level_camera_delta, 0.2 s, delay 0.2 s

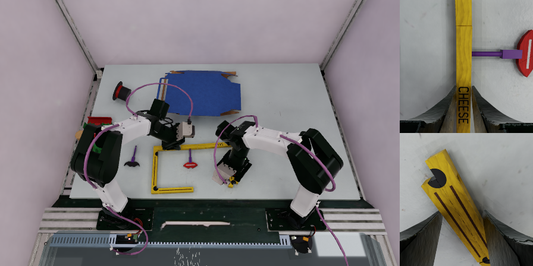R 113 921 350, -18 94 -28, -81 3 59, 49. L -110 914 456, 63 78 3, 4 0 -100, 18. Camera 941, -2 87 49, 100 3 0

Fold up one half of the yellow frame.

R471497520488527514495 L500500500500500500482
